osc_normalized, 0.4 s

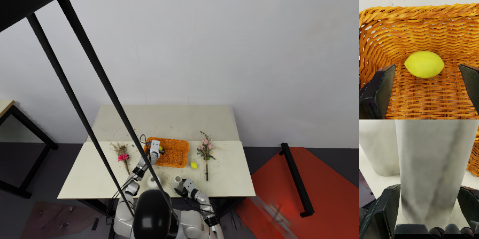R 212 -91 67, 56 74 -37, 79 -61 -3, 59. L 444 43 73, 79 -12 -60, -17 -99 -2, 67. Camera -95 -66 1014, 64 -3 -76, -2 -100 2

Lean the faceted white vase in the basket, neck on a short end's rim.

[0.000, 0.001, 0.021, 0.000, 0.000, 0.000, -0.10, -0.272, 0.133, 0.131, -0.088, -0.220, -0.287, -0.99]
